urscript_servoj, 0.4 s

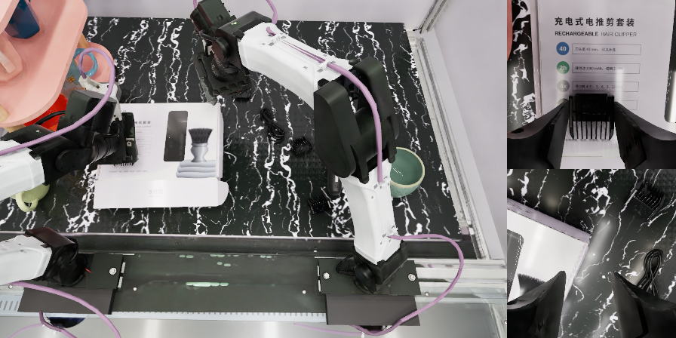R joints 39 123 108 -46 3 12, 392 11 118, 41 26 -87, 45 -89 -6, 48. L joints -25 64 34 -23 -18 -23, 255 228 88, 65 3 -76, 6 -100 1, 46. Camera -103 -67 724, 45 0 -90, 2 -100 1
servoj([0.6742, 2.1553, 1.8807, -0.7952, 0.0525, 0.2121]) # right
rq_move(112) # right
servoj([-0.4421, 1.1212, 0.5869, -0.3932, -0.3171, -0.4021]) # left
rq_move(120) # left

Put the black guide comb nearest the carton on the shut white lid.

servoj([0.5945, 2.3340, 2.1074, -0.9057, 0.1768, 0.3840]) # right
rq_move(45) # right
servoj([-0.4359, 1.1248, 0.5722, -0.3757, -0.3252, -0.3868]) # left
rq_move(255) # left
